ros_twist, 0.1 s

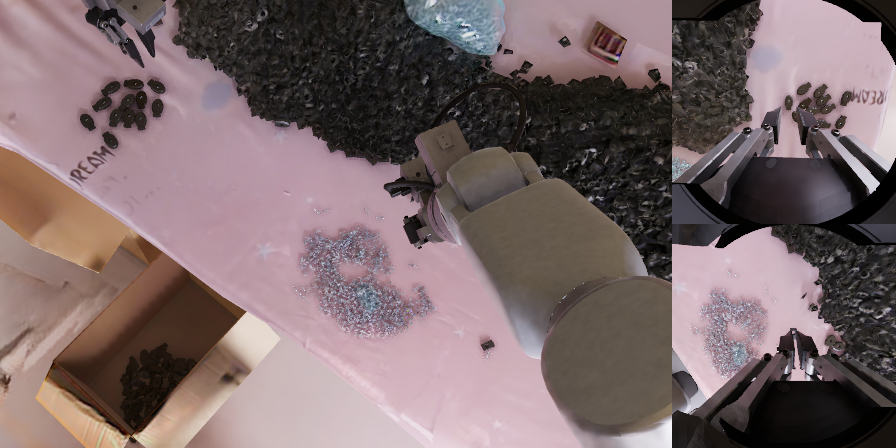R 592 -20 57, 21 27 -94, 86 -51 5, 7. L 585 456 76, 0 -19 -98, -100 3 0, 23. Camera 189 -161 953, 35 24 -91, 57 -82 0

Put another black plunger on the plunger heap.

right_twist: {linear: {x: 0.137, y: 0.239, z: -0.027}, angular: {x: 0.33, y: -0.31, z: 0.02}}
right_gripper: {position: 0.000}
left_twist: {linear: {x: 0.000, y: 0.000, z: 0.000}, angular: {x: 0.00, y: 0.00, z: 0.00}}
left_gripper: {position: 0.023}
